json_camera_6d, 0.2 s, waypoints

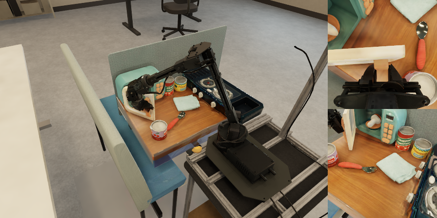R -77 -5 876, 22 44 87, 87 32 -38, 20. Camera 664, 0 -75 -66
{"arm": {"position": [-0.077, -0.005, 0.876], "rotation": [0.442, -0.842, 0.309, 0.870, 0.319, -0.377], "gripper": 0.020}}

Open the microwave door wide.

{"arm": {"position": [-0.107, 0.015, 0.854], "rotation": [0.642, -0.740, 0.200, 0.704, 0.466, -0.535], "gripper": 0.015}}
